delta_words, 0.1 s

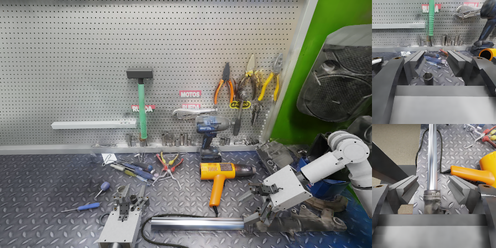R 195 570 327, -62 78 1, 0 -1 100, 60. L -187 568 405, 0 17 99, 100 1 0, 45. Base. Camera 681, 0 56 83, 100 0 0

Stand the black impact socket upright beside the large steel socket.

R open 1 L right 19 up 30 away 17 tipaway 6 open 2 B500500500
